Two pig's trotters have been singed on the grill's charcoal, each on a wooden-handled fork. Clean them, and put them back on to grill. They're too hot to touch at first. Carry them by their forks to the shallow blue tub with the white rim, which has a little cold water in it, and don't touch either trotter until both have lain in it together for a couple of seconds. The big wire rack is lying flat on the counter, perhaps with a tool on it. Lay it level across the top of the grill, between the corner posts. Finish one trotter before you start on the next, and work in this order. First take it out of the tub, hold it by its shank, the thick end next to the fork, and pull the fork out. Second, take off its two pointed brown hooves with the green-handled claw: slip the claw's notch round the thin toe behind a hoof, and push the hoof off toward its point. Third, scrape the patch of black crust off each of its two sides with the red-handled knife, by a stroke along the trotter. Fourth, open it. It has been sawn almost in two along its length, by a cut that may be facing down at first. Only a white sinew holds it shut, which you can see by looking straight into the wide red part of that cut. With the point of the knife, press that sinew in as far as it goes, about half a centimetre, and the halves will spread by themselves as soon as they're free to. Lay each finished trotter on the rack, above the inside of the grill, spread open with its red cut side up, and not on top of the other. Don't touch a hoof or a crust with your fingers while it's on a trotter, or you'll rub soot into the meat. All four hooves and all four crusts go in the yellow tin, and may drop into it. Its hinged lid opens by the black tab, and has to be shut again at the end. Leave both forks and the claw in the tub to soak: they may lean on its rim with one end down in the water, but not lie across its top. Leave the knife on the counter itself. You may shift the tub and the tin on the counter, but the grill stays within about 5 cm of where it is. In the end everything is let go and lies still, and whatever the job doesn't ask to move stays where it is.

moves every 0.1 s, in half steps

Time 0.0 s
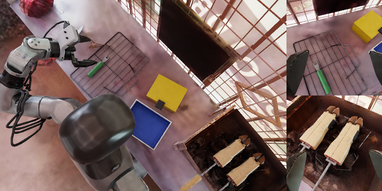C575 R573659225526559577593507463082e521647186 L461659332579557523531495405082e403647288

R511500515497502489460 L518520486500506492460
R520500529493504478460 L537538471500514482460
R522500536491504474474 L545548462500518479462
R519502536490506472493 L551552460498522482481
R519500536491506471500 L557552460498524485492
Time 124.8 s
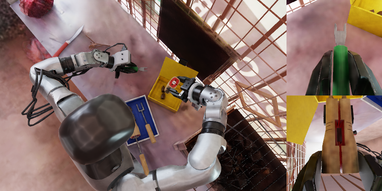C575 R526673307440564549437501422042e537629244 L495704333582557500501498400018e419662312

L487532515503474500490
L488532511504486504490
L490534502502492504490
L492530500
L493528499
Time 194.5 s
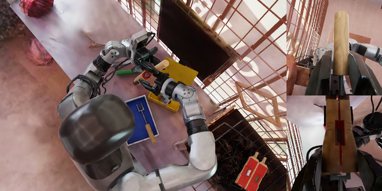C575 R502672315428543554435487425042e539638245 L516643307557454433419479445019e453680316

L503460497508502494490
R500508497 L501454496506504490490
R500510494 L501456499507504493490
R501506496 L504462501507502495490
R503502497 L507462504506500500490
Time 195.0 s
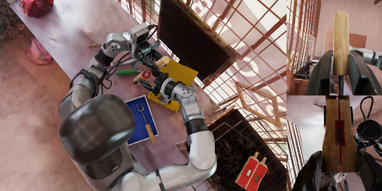C575 R502672315429544554435486426042e539638245 L515633306551454428416489447019e457676319

R503498497 L511462502506500500490
R504498498 L514460502
R503498497 L516460501501500501490
R504498498 L511478502
R504498498 L509494505
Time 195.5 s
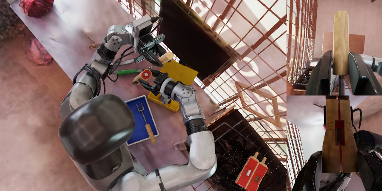C575 R502672315428544554435486425042e539638245 L517623304549455425415494448019e462669322

R504498498 L506504508
R504498498 L505504507
R504498498 L505504507
R504498498 L504502504
R504498498 L504502504
R503498500 L504502504
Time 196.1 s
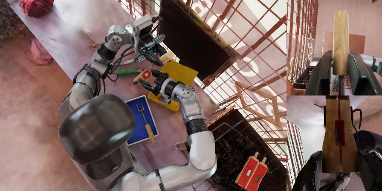C575 R502672314428544554435486425042e539638245 L517623305549455425415493448019e462669322

L504502504
L503502505
L503502505
L502502504
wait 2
R527500494500498492490 L491524484509502505490
R549500487499498483490 L478546464518506510490
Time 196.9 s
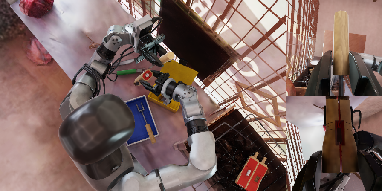C575 R504672314429546553435488425042e539638244 L517625304550458424415492448019e461670322

R564502485497498479490 L470558452525508511490
R563502484496498478490 L472562451526506510490
R563504484495498479490 L476566455526502510490
R566504483495498479490 L480572456527500508490
R566504483495498479490 L482572457527500508490
